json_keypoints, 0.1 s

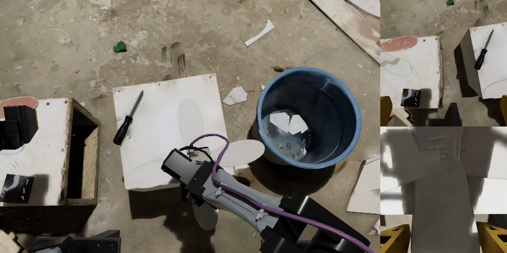R 169 -28 327, 0 0 -100, 15 -99 0, 59. L 271 330 671, 46 1 -89, 1 -100 0, 93. Camera 143 1 1174, 22 1 -97, 1 -100 0
{"right": {"points": [169.8, -28.7, 446.7, 163.4, 10.7, 326.9, 175.2, -67.3, 326.6]}, "left": {"points": [216.0, 329.1, 778.1, 271.5, 273.8, 671.1, 270.0, 386.8, 671.5]}}

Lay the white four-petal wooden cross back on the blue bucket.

{"right": {"points": [169.8, -28.8, 446.7, 164.2, 5.9, 326.9, 174.7, -62.8, 326.6]}, "left": {"points": [215.8, 329.1, 778.1, 271.3, 273.7, 671.2, 269.9, 386.7, 671.6]}}
